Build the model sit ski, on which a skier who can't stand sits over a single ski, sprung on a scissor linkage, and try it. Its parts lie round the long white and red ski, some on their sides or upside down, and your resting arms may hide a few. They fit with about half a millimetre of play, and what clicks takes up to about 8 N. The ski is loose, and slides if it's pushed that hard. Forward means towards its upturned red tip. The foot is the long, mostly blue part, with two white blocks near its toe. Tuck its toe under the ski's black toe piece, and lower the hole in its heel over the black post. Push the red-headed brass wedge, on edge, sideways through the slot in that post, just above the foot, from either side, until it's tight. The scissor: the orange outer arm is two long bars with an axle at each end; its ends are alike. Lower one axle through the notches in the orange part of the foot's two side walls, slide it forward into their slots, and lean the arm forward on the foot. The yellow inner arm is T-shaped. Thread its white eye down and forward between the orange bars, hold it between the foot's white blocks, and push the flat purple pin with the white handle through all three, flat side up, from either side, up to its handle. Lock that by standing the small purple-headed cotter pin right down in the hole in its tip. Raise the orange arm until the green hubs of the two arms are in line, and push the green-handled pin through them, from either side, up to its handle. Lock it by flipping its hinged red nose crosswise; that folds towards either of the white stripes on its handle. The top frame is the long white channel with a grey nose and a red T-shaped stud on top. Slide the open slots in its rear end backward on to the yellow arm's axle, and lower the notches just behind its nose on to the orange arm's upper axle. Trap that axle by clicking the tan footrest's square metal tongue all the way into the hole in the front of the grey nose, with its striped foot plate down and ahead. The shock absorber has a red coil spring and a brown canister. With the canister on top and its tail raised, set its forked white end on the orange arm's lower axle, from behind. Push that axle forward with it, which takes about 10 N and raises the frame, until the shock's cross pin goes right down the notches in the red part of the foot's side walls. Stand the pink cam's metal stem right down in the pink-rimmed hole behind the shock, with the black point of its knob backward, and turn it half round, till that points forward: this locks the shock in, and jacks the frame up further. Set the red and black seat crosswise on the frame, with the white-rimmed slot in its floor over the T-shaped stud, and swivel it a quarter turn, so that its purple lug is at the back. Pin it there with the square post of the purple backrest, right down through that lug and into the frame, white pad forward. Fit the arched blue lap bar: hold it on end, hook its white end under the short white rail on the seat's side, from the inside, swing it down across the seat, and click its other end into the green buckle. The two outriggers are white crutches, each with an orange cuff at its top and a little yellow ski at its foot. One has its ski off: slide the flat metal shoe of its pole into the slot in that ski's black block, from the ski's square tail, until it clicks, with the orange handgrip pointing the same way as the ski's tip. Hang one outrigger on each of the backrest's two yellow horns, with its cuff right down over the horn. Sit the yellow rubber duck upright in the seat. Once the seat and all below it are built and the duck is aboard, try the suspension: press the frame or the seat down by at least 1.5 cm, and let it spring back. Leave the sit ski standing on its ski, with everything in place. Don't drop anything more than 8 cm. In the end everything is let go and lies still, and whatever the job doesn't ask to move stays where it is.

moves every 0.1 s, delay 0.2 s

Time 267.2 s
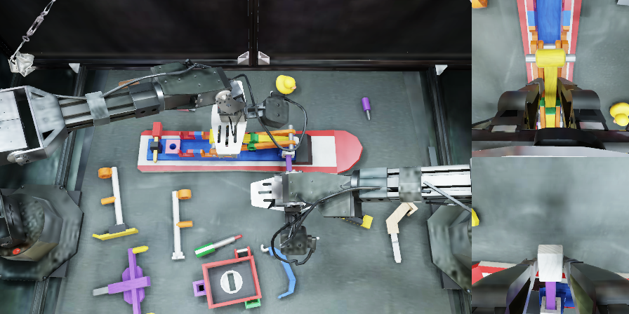C569 R521703307507597522600493499024 L491693333508600500502500600015

R499500515 L497505499
R499500515 L497504500
R500500515 L497504499
R500500515 L497504499
R500500515 L497504500
R499500514 L497504499
R500500515 L497504499
R500500513 L497504500
R500500513 L497503499
R501500512 L496505500
R501500512 L497504499
R500499512 L496505500
R501500512 L496504499
R500499512 L496504500
R501500511 L496505499
R501499512 L497503499
R501499512 L496504499
R501500512 L497503500
R501500511 L496504500
R500499512 L497504499
R500499511 L497503499
R501499511 L496504500
R501499511 L496503500
R501499511 L497501500
R501499511 L496502499
R501499511 L496500500
R501499511 L497500500
R501499511 L497500500
R501499511 L497500499
R501499511 L497500500
R501499511 L497500499
R501499511 L497500499
R501499511 L497500500
R501499511 L497500500
R501499511 L497500500
R501500511 L496501500
R501499511 L497500499
R501499511 L498500500
R501499511 L497500500
R501499511 L498500500
R501499511 L497500500
R501499511 L497500500
R501499511 L497500499
R501499511 L498500500
R501499511 L497500500
R501499511 L498500500
R501499511 L497500500
R501499511 L497500500
R501499511 L497501500
R501499511 L498501500
R501499511 L497502500
R501499511 L497503500
R501499511 L497504499
R501499511 L497505500
R501499511 L497505499
R501499511 L497506499
R501499511 L495507499
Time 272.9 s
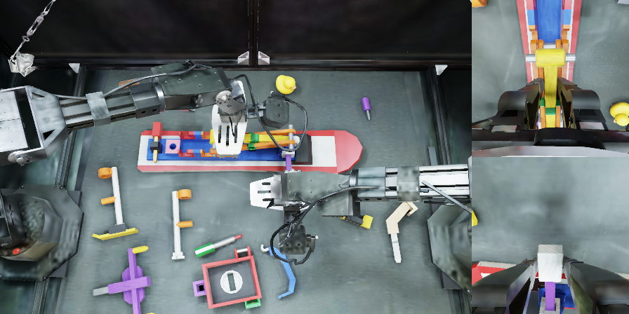C569 R521703307507597522600493499024 L491694333509600500502499600015

R501499511 L496507500
R501499511 L496507499
R501499511 L496506499
R501499511 L496506500
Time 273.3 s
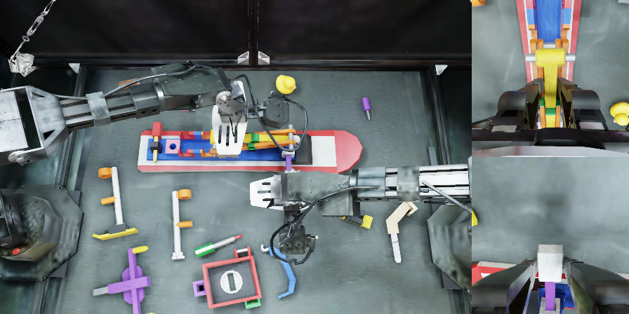C569 R521703307507597522600493499024 L491694333509600501502499600015

R501499511 L495506500
R501499511 L496506499
R501499511 L496506499
R501499511 L495505500
R501499511 L496504499
R501499511 L496504499
R501499511 L496504500
R501499511 L496504499
R501499511 L495504500
R501499511 L496504500
R501499511 L496504500
R501499511 L496504499
R502499511 L496504499
R501499511 L496504499
R501499510 L496504499
R501499511 L496505500
R501499511 L496504499
R501498511 L496504500
R501499511 L497503500
R501499511 L498501500
R501499511 L498502500
